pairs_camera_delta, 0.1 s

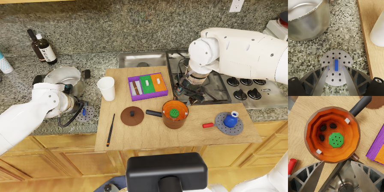R 174 14 748, -7 54 84, -60 -69 40, 50. L -308 51 825, 0 12 99, 100 -5 1, 26. Camera 722, -3 -65 -76

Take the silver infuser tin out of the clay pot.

R: position x=+0 y=+0 z=+0 rotation rx=+0.0 ry=+0.0 rz=-0.1 grip=+1 | L: position x=+0 y=+0 z=+0
